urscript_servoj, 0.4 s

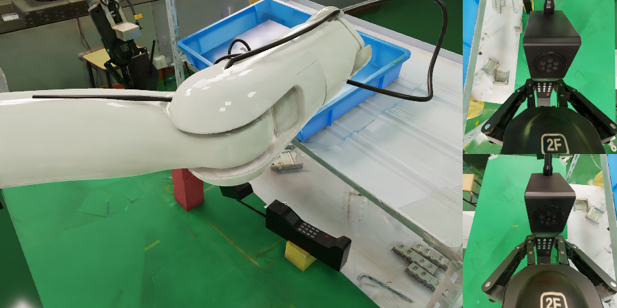R joints 137 -42 -102 56 -44 -87 8, 404 -158 272, 3 60 -80, 100 -1 2, 37. L joints -145 41 109 -58 45 89 -9, 403 176 277, 5 -54 -84, -100 -2 -5, 37. Camera 2 -675 817, 49 59 -64, 77 -64 -1
servoj([2.3872, -0.7329, -1.7779, 0.9861, -0.7712, -1.5229, 0.1456]) # right
rq_move(156) # right
servoj([-2.5333, 0.7211, 1.9095, -1.0061, 0.7929, 1.5490, -0.1598]) # left
rq_move(156) # left

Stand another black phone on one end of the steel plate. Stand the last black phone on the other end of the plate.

servoj([2.2458, -0.7180, -1.6976, 0.8746, -0.5863, -1.5411, 0.0267]) # right
rq_move(191) # right
servoj([-2.4021, 0.7031, 1.8264, -0.8821, 0.6170, 1.5791, -0.0488]) # left
rq_move(191) # left
